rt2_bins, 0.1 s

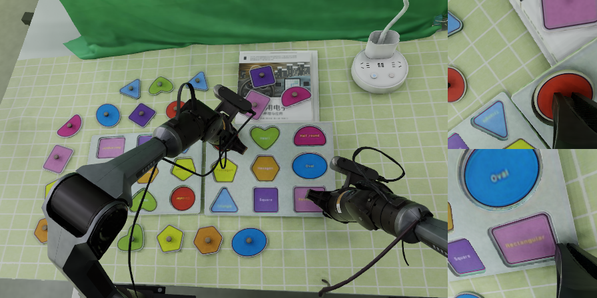R 225 -131 23, 23 16 -96, -30 -93 -22, 5. L 383 109 61, 32 -7 -95, -57 -81 -13, 12. Camera 1 -5 837, 41 13 -90, 6 -99 -12

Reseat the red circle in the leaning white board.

0 128 128 128 128 128 128 244 127 129 128 128 128 128 235
